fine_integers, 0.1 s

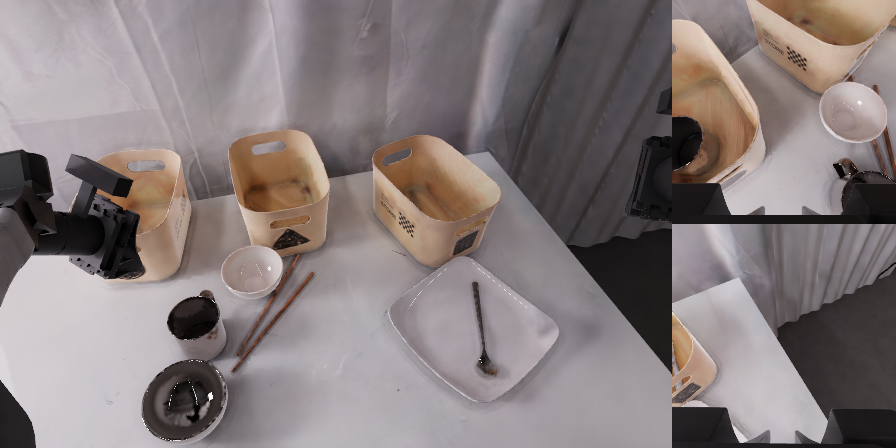R 298 -472 258, 63 -38 -67, -52 -85 -1, 21. L 497 258 155, 50 -48 -72, -72 -69 -3, 32. Camera -24 63 703, 67 -19 -72, -27 -96 0
29844,-47202,25847,25883,-7330,11503,2090,49655,25810,15503,24705,-10703,10166,3232

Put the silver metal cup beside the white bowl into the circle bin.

29832,-47195,25843,25887,-7330,11497,2117,46366,24565,15493,23539,-11999,9830,3166
